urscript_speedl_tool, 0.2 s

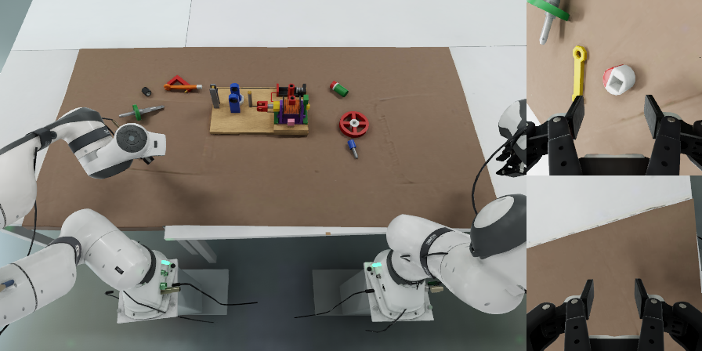R 710 907 445, 1 100 0, -29 1 -96, 47. L -455 958 551, -36 84 40, 63 54 -56, 63. Camera 1049, -2 91 42, 100 2 0

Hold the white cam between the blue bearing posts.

speedl(in_tool([0.000, 0.000, 0.000, 0.00, 0.00, 0.00]), a=5) # right
rq_move(119) # right
speedl(in_tool([0.004, 0.008, 0.008, 0.00, -0.04, -0.73]), a=5) # left
rq_move(74) # left
